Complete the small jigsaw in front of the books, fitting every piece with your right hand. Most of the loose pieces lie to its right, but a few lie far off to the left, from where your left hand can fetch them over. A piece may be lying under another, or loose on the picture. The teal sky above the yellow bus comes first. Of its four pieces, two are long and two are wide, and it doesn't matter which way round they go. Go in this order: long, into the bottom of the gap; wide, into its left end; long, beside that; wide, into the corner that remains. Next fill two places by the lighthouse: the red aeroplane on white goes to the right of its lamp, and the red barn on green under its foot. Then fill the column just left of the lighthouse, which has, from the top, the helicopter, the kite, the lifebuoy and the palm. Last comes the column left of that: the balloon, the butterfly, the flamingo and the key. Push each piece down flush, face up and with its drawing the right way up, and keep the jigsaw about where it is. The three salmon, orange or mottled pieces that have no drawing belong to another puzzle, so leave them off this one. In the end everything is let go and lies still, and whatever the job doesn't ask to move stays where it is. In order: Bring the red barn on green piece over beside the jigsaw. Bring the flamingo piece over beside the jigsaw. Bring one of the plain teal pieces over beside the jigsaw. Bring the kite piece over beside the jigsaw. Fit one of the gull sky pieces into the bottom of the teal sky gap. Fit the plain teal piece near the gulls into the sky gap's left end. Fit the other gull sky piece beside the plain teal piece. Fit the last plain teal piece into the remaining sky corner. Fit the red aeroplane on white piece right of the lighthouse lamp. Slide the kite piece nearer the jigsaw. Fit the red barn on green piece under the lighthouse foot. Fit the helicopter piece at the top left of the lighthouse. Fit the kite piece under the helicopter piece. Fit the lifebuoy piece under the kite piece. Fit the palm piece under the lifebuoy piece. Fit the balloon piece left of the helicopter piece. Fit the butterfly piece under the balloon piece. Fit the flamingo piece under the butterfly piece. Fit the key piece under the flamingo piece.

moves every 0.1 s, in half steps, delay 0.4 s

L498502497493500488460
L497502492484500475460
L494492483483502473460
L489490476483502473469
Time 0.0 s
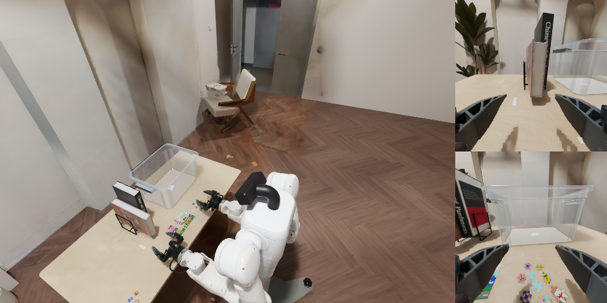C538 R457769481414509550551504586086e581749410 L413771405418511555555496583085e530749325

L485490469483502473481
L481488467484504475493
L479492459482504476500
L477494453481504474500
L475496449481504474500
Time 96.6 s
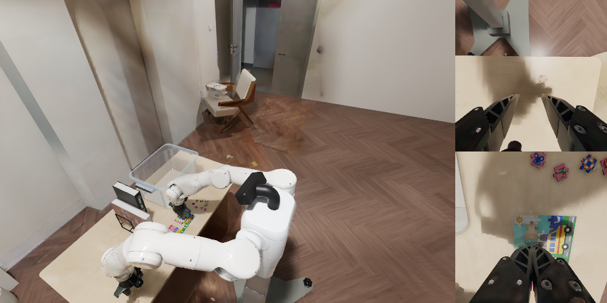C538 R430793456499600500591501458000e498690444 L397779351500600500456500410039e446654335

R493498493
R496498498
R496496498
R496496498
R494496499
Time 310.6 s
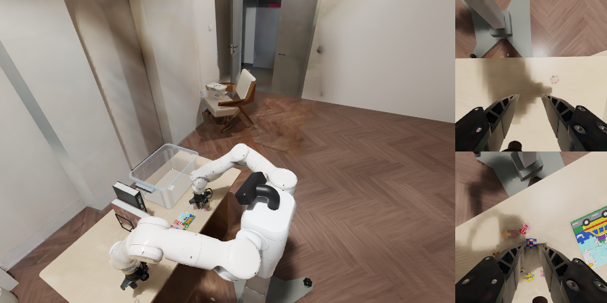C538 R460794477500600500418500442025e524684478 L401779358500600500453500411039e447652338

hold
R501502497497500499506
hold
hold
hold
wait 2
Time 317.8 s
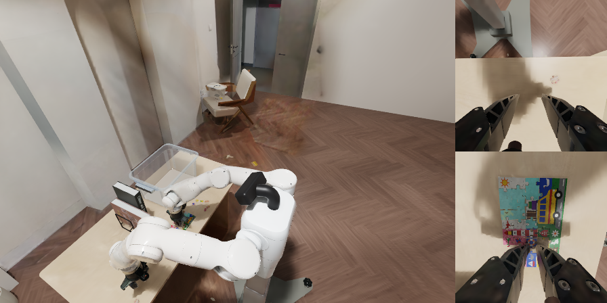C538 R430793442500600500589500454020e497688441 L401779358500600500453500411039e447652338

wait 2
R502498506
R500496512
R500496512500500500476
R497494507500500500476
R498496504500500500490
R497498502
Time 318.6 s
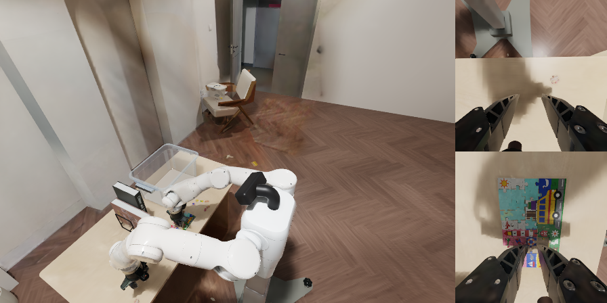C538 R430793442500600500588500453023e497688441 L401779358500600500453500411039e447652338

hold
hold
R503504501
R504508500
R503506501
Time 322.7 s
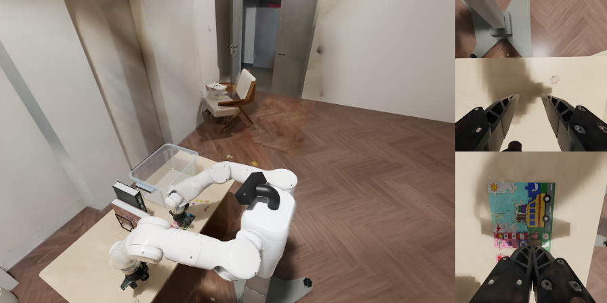C538 R434793441500600500588500453000e498683445 L401779358500600500453500411039e447652338

hold
R498502501
R495502503
R494500502
R496500500
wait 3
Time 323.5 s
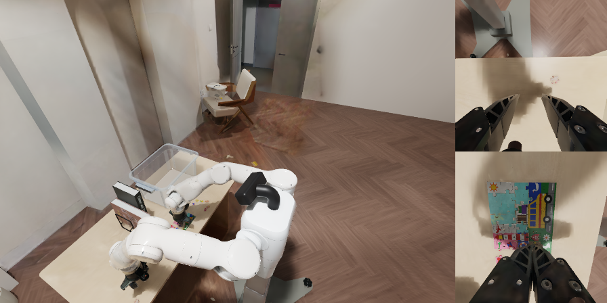C538 R433794441500600500588500453000e498684444 L401779358500600500453500411039e447652338

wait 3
R500494500
R500488500
R493488500
R486492500
R482498497
R485502498
R485500498
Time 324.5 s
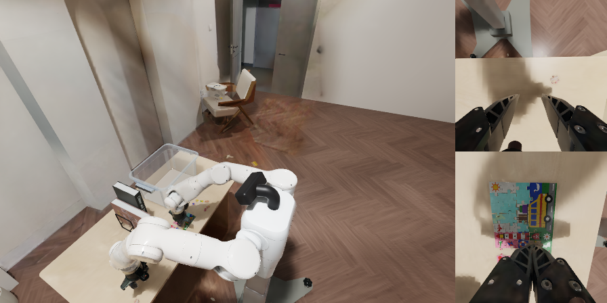C538 R433793441501600500589499454000e498684444 L401779358500600500453500411039e447652338

R487500499
R493500500
hold
hold
hold
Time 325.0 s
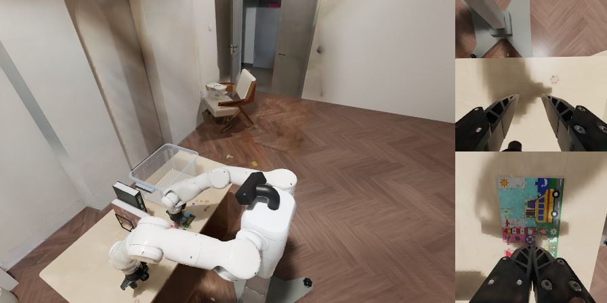C538 R429792441501600500589499453000e497687441 L401779358500600500453500411039e447652338

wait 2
R503500505
R505502511
R503500517
R501498513
R503502508
R502508503
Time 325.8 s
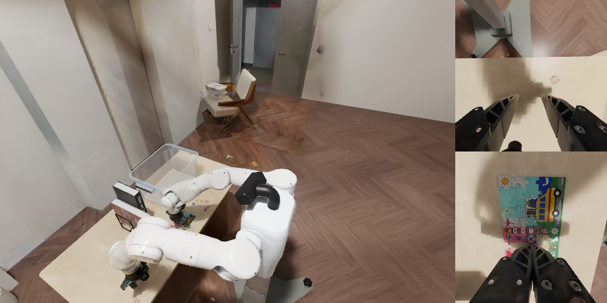C538 R429793441501600500589499454000e497688440 L401779358500600500453500411039e447652338

R501506502
hold
hold
hold
hold
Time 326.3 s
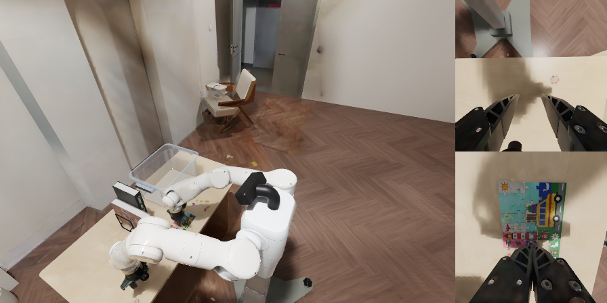C538 R430794443501600500589499454000e497688442 L401779358500600500453500411039e447652338

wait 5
R498492501
R497484502
R503480508500516500524
R509480514498532501524
R518480522498536501516
R524478530498536501500
R530478540498536501500
R535480549498536501500
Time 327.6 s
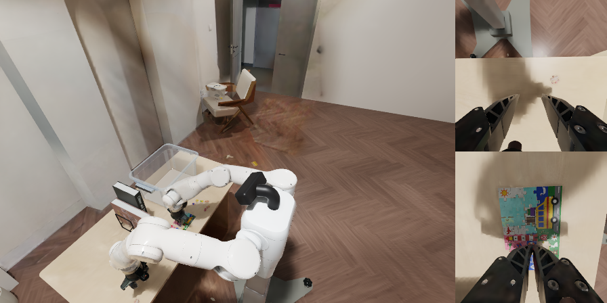C538 R431792445501600501584500446014e498686444 L401779358500600500453500411039e447652338

R536482553498534501500
R537484555498532501500
R525488539498522501500
R525492539498522501500e516482521
R527494547498528501500e518482522
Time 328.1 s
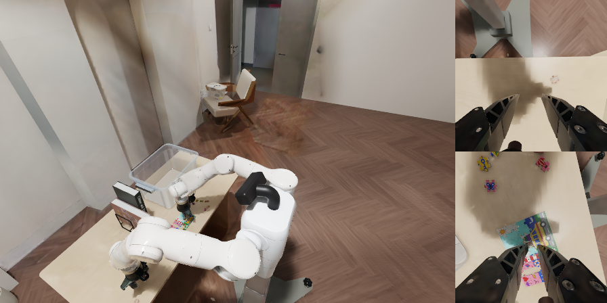C538 R439789456500600501562500421023e503679456 L401779358500600500453500411039e447652338

R526494552502522499500
R527498549500524500500
R529502553500530500500
R522502543500522500500e512494511
R517506534497520499500e504496502
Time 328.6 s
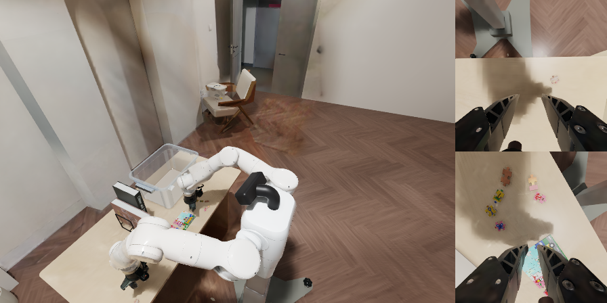C538 R446788467499600500543500410023e509675464 L401779358500600500453500411039e447652338

R515504543500524500500
R516504544503524501500
R510504520500512500500
R505502511498512501500
R504504514498518501500e493496493
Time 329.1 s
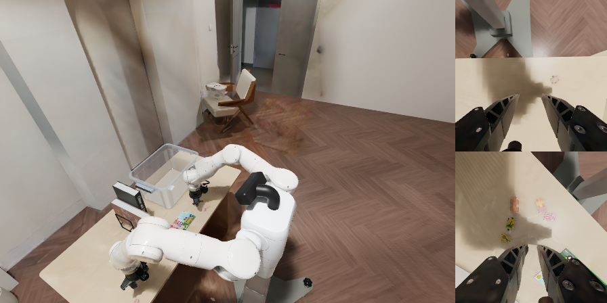C538 R453789480500600500521500402023e513675469 L401779358500600500453500411039e447652338

R505504518498518501500e492496491
R502500522503512501500
R500498514501510502500
R502502511500514500500
R501504509500520500500
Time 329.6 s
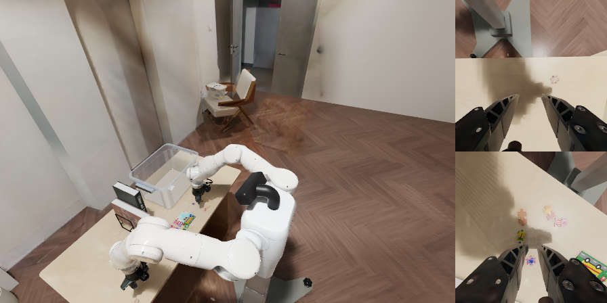C538 R456791486500600499504499400023e515676471 L401779358500600500453500411039e447652338

R498504508498524501500e493504493
R499502506498516501500e488498489
R498500508
R495494503
R494494499
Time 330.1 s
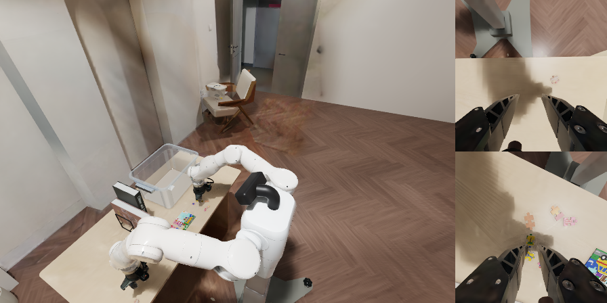C538 R457792489500600500490500401023e515677471 L401779358500600500453500411039e447652338

R494494499
R496496498
R496498498
R496498498
hold
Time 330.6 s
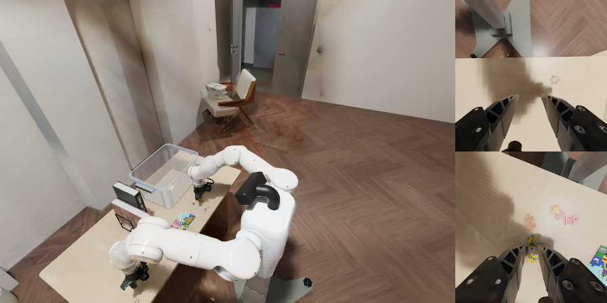C538 R458793490500600500485500401023e514677470 L401779358500600500453500411039e447652338

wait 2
R500502500
R499506498
R501512497
R502514496
R502510499e491504489
R500506500e491500489
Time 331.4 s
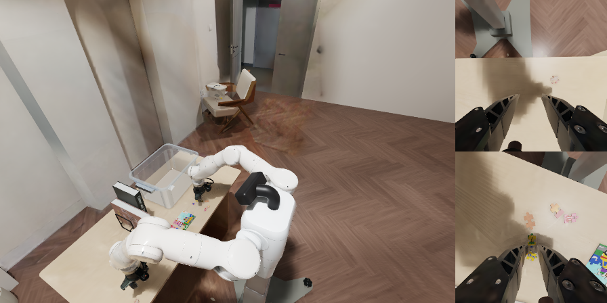C538 R457792490500600500485500401023e514677470 L401779358500600500453500411039e447652338

R502502503
hold
hold
hold
R501502502500500500487
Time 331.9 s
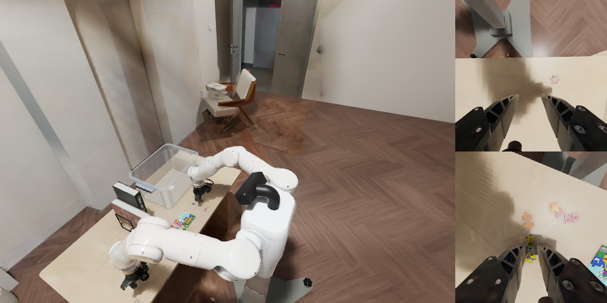C538 R457794490499600500485500401023e512677468 L401779358500600500453500411039e447652338

R501502502500500500487
R502500499499500498492
R502500499
hold
hold
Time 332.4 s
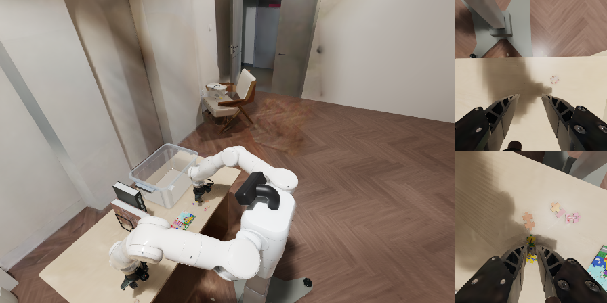C538 R457794490499600500485500401015e512677468 L401779358500600500453500411039e447652338

R500500500500500500507
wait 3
R500492500
R500482500
R488474481500508500500
R478472462501514502500
R469476439501512502500
